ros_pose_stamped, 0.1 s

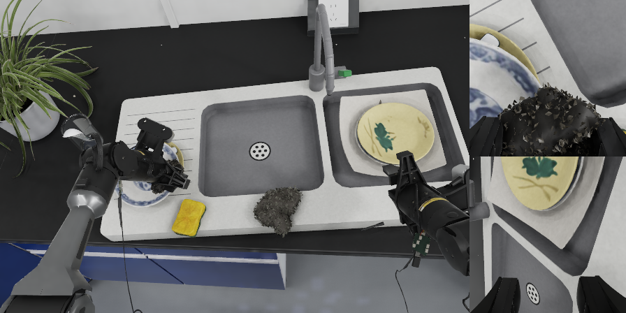R 344 -173 161, 71 25 -65, -61 -23 -76, 33. L 381 278 140, 38 -14 -92, -43 -90 -4, 50. Camera 19 -8 855, 48 17 -86, 7 -98 -16
right_pose: {position: {x: 0.3441, y: -0.1734, z: 0.1610}, orientation: {x: -0.745, y: 0.522, z: -0.244, w: 0.336}}
right_gripper: {position: 0.0326}
left_pose: {position: {x: 0.3808, y: 0.2779, z: 0.1404}, orientation: {x: 0.953, y: -0.220, z: 0.204, w: 0.027}}
left_gripper: {position: 0.0502}

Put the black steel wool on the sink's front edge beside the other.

right_pose: {position: {x: 0.3097, y: -0.1069, z: 0.1591}, orientation: {x: -0.776, y: 0.441, z: -0.225, w: 0.392}}
right_gripper: {position: 0.0399}
left_pose: {position: {x: 0.3508, y: 0.2029, z: 0.1372}, orientation: {x: 0.956, y: -0.198, z: 0.216, w: 0.028}}
left_gripper: {position: 0.0355}
